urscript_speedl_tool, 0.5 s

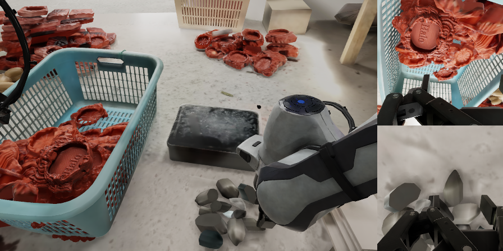R 178 594 342, -1 100 2, -11 2 -99, 56. L -348 282 330, -3 88 47, -100 0 -7, 88. Camera 672, 0 66 75, 100 0 0

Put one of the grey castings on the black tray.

speedl(in_tool([0.000, 0.000, 0.062, 0.00, 0.00, 0.00]), a=5) # right
rq_move(92) # right
speedl(in_tool([0.000, 0.000, 0.000, 0.00, 0.00, 0.00]), a=5) # left
rq_move(0) # left
